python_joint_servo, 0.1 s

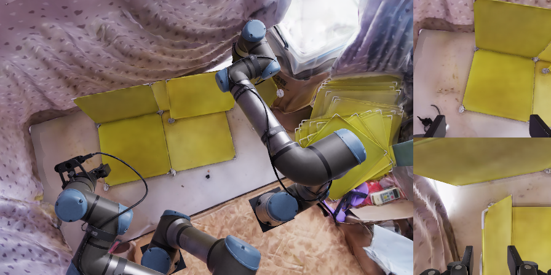R joints -85 -102 -88 -72 93 106, 617 -339 404, 12 5 -99, -97 20 -11, 40. L joints -45 -54 -110 -84 72 40, 377 334 555, 49 1 -87, 2 -100 0, 88. Camera 69 29 1606, 24 -10 -96, -39 -92 0
right.servo_j([-1.488, -1.773, -1.534, -1.256, 1.632, 1.847])
right.gripper.move(0.040)
left.servo_j([-0.791, -0.943, -1.919, -1.474, 1.254, 0.694])
left.gripper.move(0.088)

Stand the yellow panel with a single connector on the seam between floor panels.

right.servo_j([-1.487, -1.791, -1.572, -1.200, 1.632, 1.847])
